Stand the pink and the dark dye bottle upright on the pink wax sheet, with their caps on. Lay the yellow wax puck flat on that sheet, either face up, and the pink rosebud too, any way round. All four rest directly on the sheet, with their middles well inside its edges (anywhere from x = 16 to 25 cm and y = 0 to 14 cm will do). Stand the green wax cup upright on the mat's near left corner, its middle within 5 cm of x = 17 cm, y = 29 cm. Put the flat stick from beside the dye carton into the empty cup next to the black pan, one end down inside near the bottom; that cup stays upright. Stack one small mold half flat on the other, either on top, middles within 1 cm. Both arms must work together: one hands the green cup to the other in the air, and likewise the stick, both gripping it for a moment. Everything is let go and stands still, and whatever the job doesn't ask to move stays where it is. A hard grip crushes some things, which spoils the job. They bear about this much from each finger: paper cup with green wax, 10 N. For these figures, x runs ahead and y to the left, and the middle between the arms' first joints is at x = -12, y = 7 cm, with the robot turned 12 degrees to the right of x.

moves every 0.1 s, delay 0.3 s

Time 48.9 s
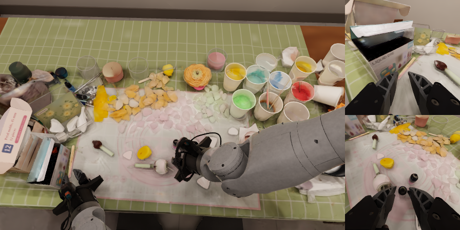C564 R505678301454581537563500577032e584565280 L420686289444546569578500563022e413631182

R504486498 L500505503
R503486499 L505502501
R501491500 L508501500
R500497501 L508502500
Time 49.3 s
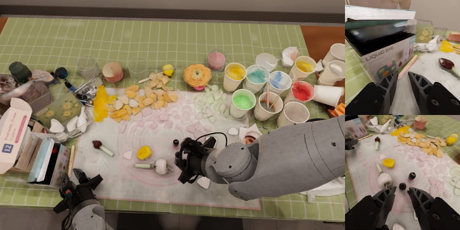C564 R507674300454581537563500577032e587561277 L418689290444546569578500563022e414633183

L509502500e512505496
L509502500e513505495
L508502499
L508502500
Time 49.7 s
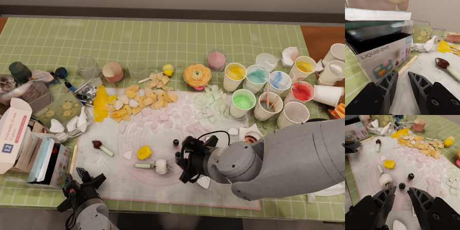C564 R507671299455581537564500577032e589559275 L421689291444545569578500563022e416634183

L505498499500502500500
L502494498499504500500
L500493498499504500500
L499493498499507499500
